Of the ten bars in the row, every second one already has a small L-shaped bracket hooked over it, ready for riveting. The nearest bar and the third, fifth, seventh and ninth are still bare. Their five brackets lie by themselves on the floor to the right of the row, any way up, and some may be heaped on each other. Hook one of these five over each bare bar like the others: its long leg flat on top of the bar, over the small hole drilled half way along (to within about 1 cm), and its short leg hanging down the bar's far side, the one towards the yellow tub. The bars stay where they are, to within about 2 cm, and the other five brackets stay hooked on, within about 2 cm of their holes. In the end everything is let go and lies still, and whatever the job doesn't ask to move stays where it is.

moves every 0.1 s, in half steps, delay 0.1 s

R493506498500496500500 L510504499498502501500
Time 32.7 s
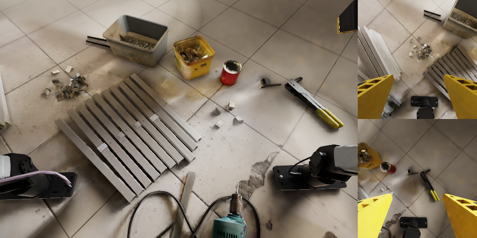C561 R605569347498588547600501503094 L381569340497590544600500507094

R486510494498494499500 L518506497498506501500
R467526487495484497494 L545516491496512501500
R448534480496476495494 L566526484492518502500
R426548468494464493489 L596530477493524504492
R413554461495456491491 L609532473493528506492
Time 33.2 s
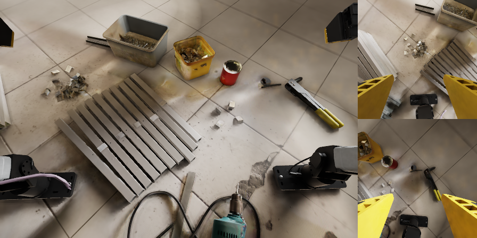C561 R598575345494591541599501512087 L390573339502592540600500496092

R406562457493452490488 L619536471492530507491
R404568458492450488491 L619538472492528507495
R404570458492450488488 L621540472492526507493
R406572457492452488491 L622544474492526507495
R408570457490452488488 L621550478488526508492
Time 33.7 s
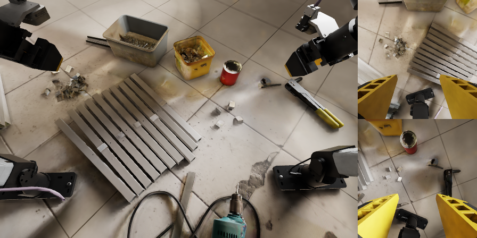C561 R578589338486594530590499544069 L415580333508594532595502469080

R408570459491452490491 L621554480486526508494
R407576461490452488488 L623552480488526508492
R406584459486452488491 L627550478490528507495
R426586468488462489492 L630544480489530505493
R447586476491470492500 L633538483490532503495
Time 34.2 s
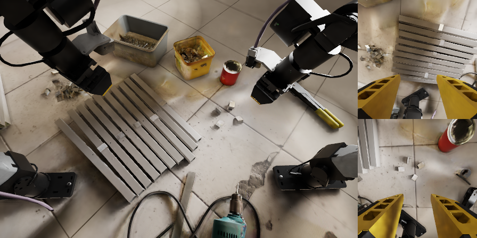C561 R554607329483597516566499575048 L445594326508598517582503442067

R474568483496484495500 L615542488495526497494
R490550488497490497500 L597552488495522497500
R496524495 L556544492497512497500
R497512497 L529538493497506497500
R498506499 L511522495
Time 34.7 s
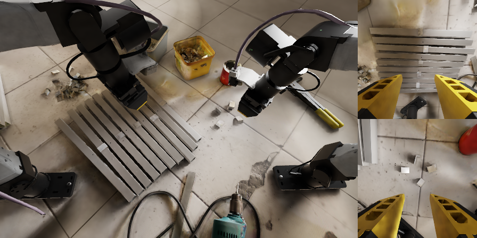C561 R550618326484598511559500581046 L464604325508599513571503430061

R498504499 L504514493
R499504498 L506506492
R499504498 L507506494
R499504498 L507506494
L507506494
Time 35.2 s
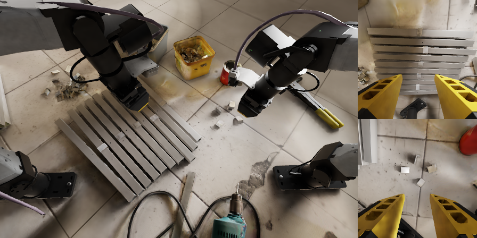C561 R550619326484598511558500581046 L465606325509599512571503430061

L504506493
L503504495
hold
hold
hold
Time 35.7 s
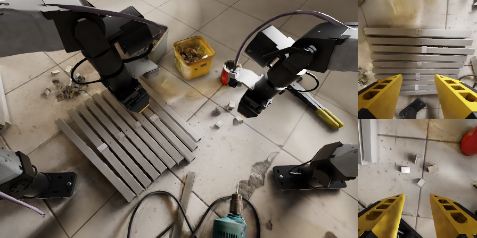C561 R549619326484598511558500582046 L465607324509599511571501429061

R502502499500506500500
R504504499500512500500
R510510497499530498500
R516512497499546498500
R524516497499570498500
R529518498499586498500
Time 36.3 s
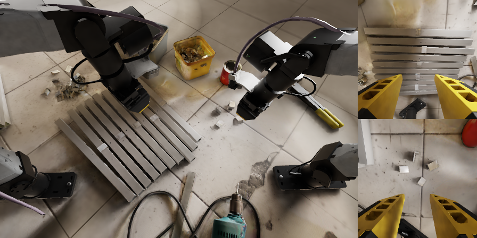C561 R551622325487599511567500574046 L465607324509599511571501429061

R529518500500598500504
R528518502502606499500
R516526506504580501500
R509536508504552501500
R504532507504530499500
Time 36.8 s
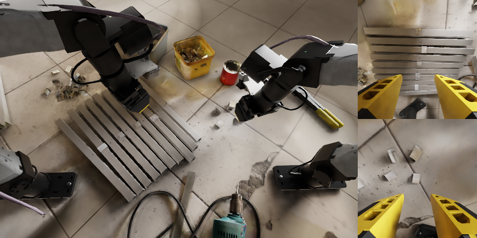C561 R555627324495599514594499535048 L465607324509599511571501429061

R505526503501518498500
R504510505502512499500
R506504505501508498500
R506500505501506498500
R504500505
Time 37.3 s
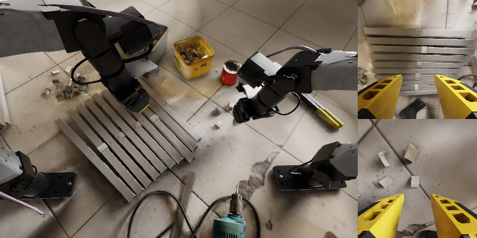C561 R555632324497599515597500525048 L465607324509599511571501429061

R504498505
R504498505
R504496505
R501496504
R501498504
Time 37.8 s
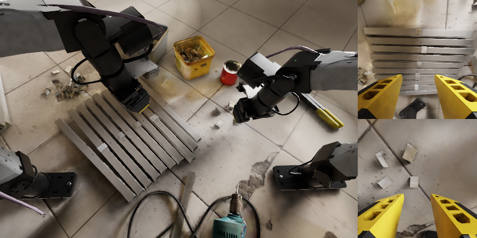C561 R555633324498599515597499523048 L465607324509599511571501429061

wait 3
R497502505
R496506507
R492516507
R488524508
R490528503
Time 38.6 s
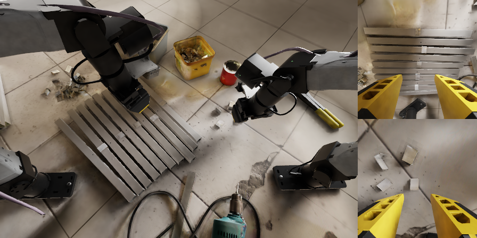C561 R554634325498599516597499523048 L465607324509599511571501429061

R498532499
R500530494
R500526494
R500522494
R500520494
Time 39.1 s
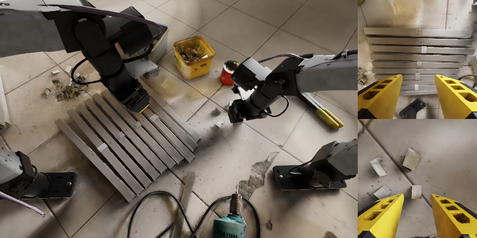C561 R553638327497599516598499522048 L465607324509599511571501429061

R502516491
R502514491
R500512494500498500494
R502510493499498498494
R503510491498498499490
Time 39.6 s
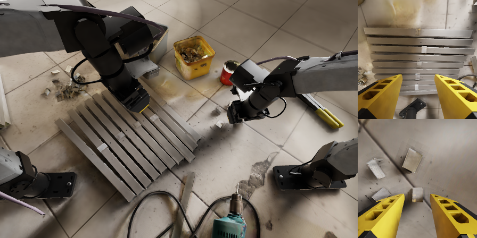C561 R552640327497599516598499522045 L465607324509599511571501429061

R503508491498498499493
R503508491
R500506494
R499504496
hold
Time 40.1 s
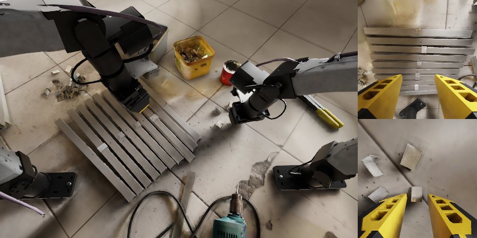C561 R553641326498599516597498522037 L465607324509599511571501429061

R499500498500500500463
R500500500500500500463
R500500500500500500483
R500500500500500500483
R500500500500500500483
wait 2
R493492506503500503490
R489484512506500507490
R484468515507500508490
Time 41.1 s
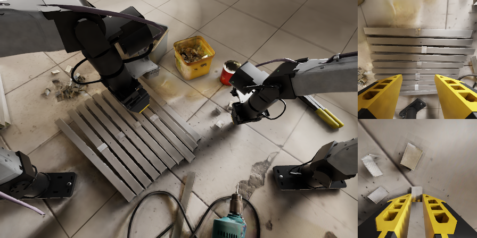C561 R553641326498599516597498523018 L465607324509599511571501429060

R480454518509500510490
R482436518509500508490
R482420518509500508490
R481432520509500510490
R479450521509500510490
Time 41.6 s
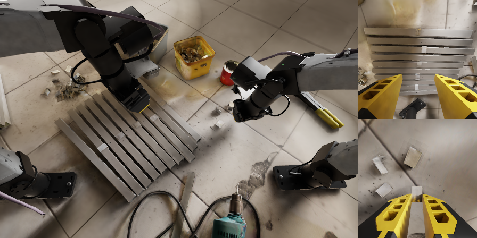C561 R553636326498599516597498523018 L465607324509599511571501429060

R484466517509500508490
R486470515507500508490
R486470515507500508490
R487470512506500507490
R487474512506500507490
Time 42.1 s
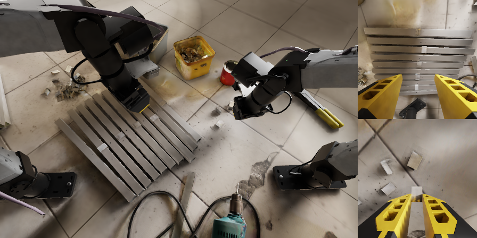C561 R552634327497599516597499523018 L465607324509599511571501429060

R490484509504500505490
R497492503
hold
hold
hold
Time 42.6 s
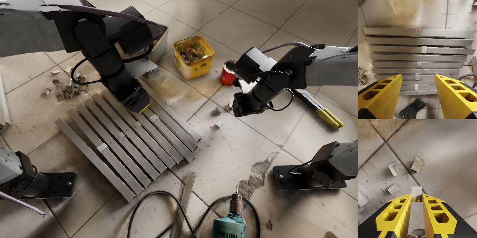C561 R551631328495598519597501523018 L465607324509599511571501429060

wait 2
R495500491500492500490 L504502499500506500500
R493502483500486500490 L508504498501510498500
R486504460499466498490 L520512492502526493500
R482510439499448496490 L526520484502540491500
R480518414498428492490 L533532471499560490500
R481528397495418489490 L539540463498574488500
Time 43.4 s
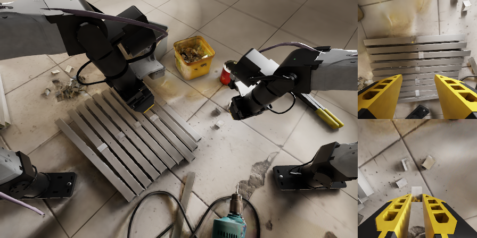C561 R546629324490597520592501540017 L470607325517598513562500422060

R483534394495414489490 L546542459500586485494
R486536398495414489490 L546546453500592485494
R492540411497422489490 L548550450498596486494
R493544421497430490490 L548554450498598486500
R497548436497444490490 L544550453500592485500
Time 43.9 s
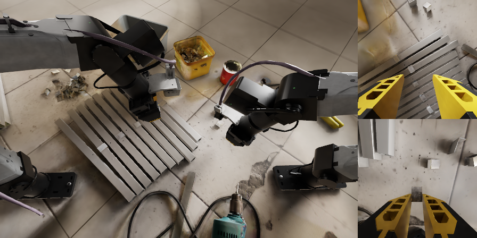C561 R539631305484598512559499581017 L482613321533594504516498401053

R504550444497454490490 L541544454500586485500
R511552459497466489490 L527534458498568488500
R517554468496476487490 L519524467497552490500
R520550477494486487490 L512508478497532490500
R522546483495490489490 L507502483496520493500
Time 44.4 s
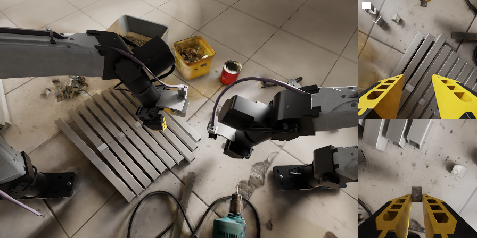C561 R536635298481598509538498593017 L489620316538592490475499403052

R523540485495494489490 L505498488496512495500
R525538486495496489490 L503500489497508497500
R523534487497496489527 L502500491497506497500
R523534487497496489527 L502500491495504497500
R523532487497498489520 L502500491
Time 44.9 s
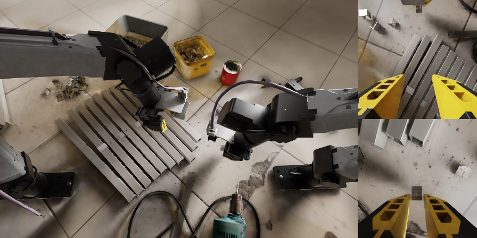C561 R536637298481598509535499594022 L490621315539591487469500405052

R524532489497498489500 L500502494
R520524490497498490500
R511514495
R503506497 L498504499
L498504501
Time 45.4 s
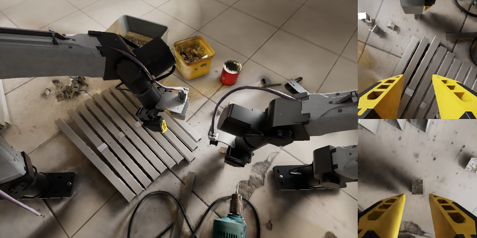C561 R538640296485599507534499594043 L490620314540590485467499406052

R492492502501500502500 L498504501
R485484507502500508500
R480462508503500510500
R472440511503500511500
R474414518505508515500 L505502496
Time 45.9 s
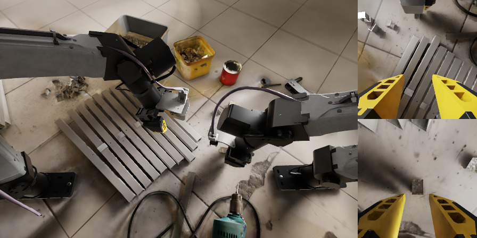C561 R539640296486599506534499594043 L490621314540590485467499406052

R476394526504514520500 L515502493
R514414546507544517500 L539504484
R547440565510572512500 L564502477
R564458589516594512500 L596498471
R570466606524604511500 L612494470505494496500
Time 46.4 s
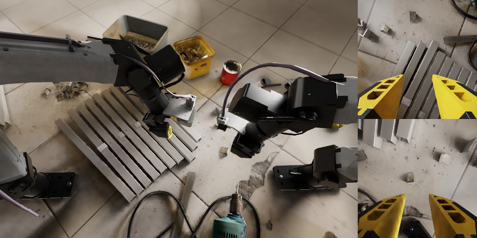C561 R541628300484598509546499589043 L494623310538591482465497407052

R576472615530608510500 L622498467506492498500
R577474617532610509500 L626500466504490501500
R579472616533612511500 L622508467504488501500
R580472612531612512500 L618514469504488501500
R577474602529604512500 L587524482504488501500
